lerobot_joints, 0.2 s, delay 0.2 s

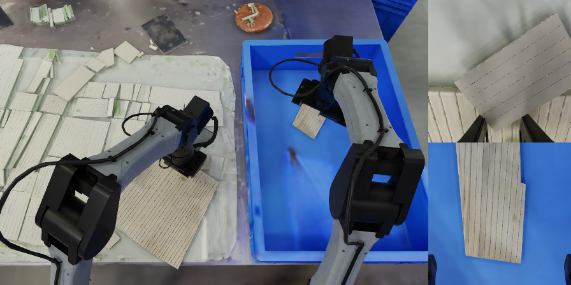R joints -7 125 107 -57 6 23, 480 -325 93, 24 -13 -96, -51 -86 -1, 97. L joints -32 125 93 -58 0 1, 347 31 24, 0 0 -100, -55 -83 0, 26. Camera 53 -40 810, 42 -1 -91, -2 -100 0
{"right_j1.pos": -7.0, "right_j2.pos": 125.0, "right_j3.pos": 107.3, "right_j4.pos": -57.3, "right_j5.pos": 5.8, "right_j6.pos": 23.1, "right_grip.pos": 99, "left_j1.pos": -32.2, "left_j2.pos": 124.5, "left_j3.pos": 92.8, "left_j4.pos": -58.2, "left_j5.pos": 0.1, "left_j6.pos": 1.4, "left_grip.pos": 27}

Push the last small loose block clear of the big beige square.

{"right_j1.pos": -5.2, "right_j2.pos": 112.4, "right_j3.pos": 93.7, "right_j4.pos": -56.2, "right_j5.pos": 4.5, "right_j6.pos": 25.3, "right_grip.pos": 93, "left_j1.pos": -32.4, "left_j2.pos": 128.1, "left_j3.pos": 97.6, "left_j4.pos": -60.4, "left_j5.pos": -0.1, "left_j6.pos": 1.3, "left_grip.pos": 26}
